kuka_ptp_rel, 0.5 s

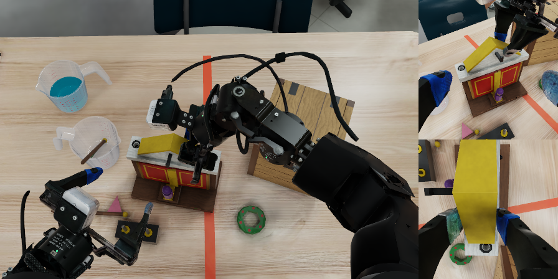R joints 51 14 -64 71 49 30 -65, 316 41 150, 6 40 -91, 98 -18 -1, 32. L joints 47 -31 -8 119 -17 -24 -7, 220 130 222, 80 -53 -26, -56 -83 -3, 92. Camera 1 2 865, 43 0 -90, 0 -100 0

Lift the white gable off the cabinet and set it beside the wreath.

R: PTP_REL {A1 2.72, A2 1.63, A3 -0.89, A4 3.86, A5 4.55, A6 -1.93, A7 -2.98}
R: GRIP(0.0)
